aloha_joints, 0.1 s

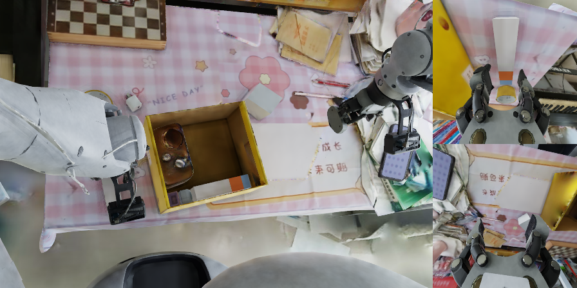R joints 45 -51 -67 -92 -138 -14 -61, 391 -331 200, -17 -3 -98, -17 99 0, 93. L joints -19 -66 59 -104 98 -33 2, 324 189 53, 1 -1 -100, -18 98 -1, 54. Camera 155 192 870, 26 -29 -92, -9 -96 27
[-0.333, -1.157, 1.023, -1.813, 1.714, -0.573, 0.032, 0.45, 0.789, -0.898, -1.173, -1.606, -2.411, -0.241, -1.061, 0.77]

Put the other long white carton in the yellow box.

[-0.276, -1.178, 1.026, -1.764, 1.723, -0.554, 0.025, 0.42, 0.789, -0.898, -1.173, -1.606, -2.411, -0.241, -1.061, 0.78]
